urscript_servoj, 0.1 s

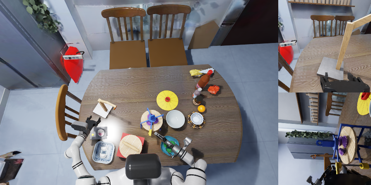R joints -29 121 -87 -80 -67 -76 146, 267 -121 170, 67 74 -8, 1 -11 -99, 27. L joints 3 -121 60 95 126 63 -130, 417 320 122, 78 -22 -59, -26 -97 3, 64. Camera 71 -10 1302, 42 -1 -91, -5 -100 -2
servoj([-0.5126, 2.1067, -1.5235, -1.4028, -1.1663, -1.3249, 2.5514]) # right
rq_move(149) # right
servoj([0.0453, -2.1188, 1.0483, 1.6593, 2.2067, 1.1038, -2.2762]) # left
rq_move(0) # left

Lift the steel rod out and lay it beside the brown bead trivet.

servoj([-0.5308, 2.0902, -1.5805, -1.3387, -1.0872, -1.3282, 2.4917]) # right
rq_move(153) # right
